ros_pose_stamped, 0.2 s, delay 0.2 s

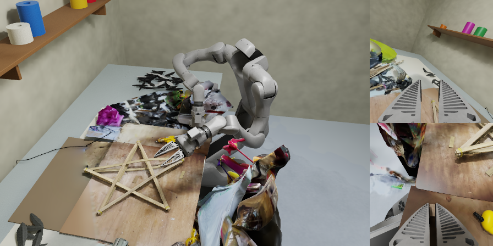R 291 47 16, 18 43 -88, 92 -39 0, 13. L 617 411 291, 95 26 -17, 31 -85 41, 43. Camera 887 1488 1247, -28 -78 -56, -94 34 0
right_pose: {position: {x: 0.2907, y: 0.0470, z: 0.0161}, orientation: {x: -0.808, y: -0.538, z: -0.199, w: 0.134}}
right_gripper: {position: 0.0133}
left_pose: {position: {x: 0.6165, y: 0.4107, z: 0.2913}, orientation: {x: 0.719, y: 0.264, z: 0.640, w: 0.053}}
left_gripper: {position: 0.0431}

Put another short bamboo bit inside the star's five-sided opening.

right_pose: {position: {x: 0.2921, y: 0.0480, z: 0.0532}, orientation: {x: -0.808, y: -0.538, z: -0.199, w: 0.134}}
right_gripper: {position: 0.0102}
left_pose: {position: {x: 0.6165, y: 0.4108, z: 0.2912}, orientation: {x: 0.719, y: 0.265, z: 0.640, w: 0.053}}
left_gripper: {position: 0.0443}
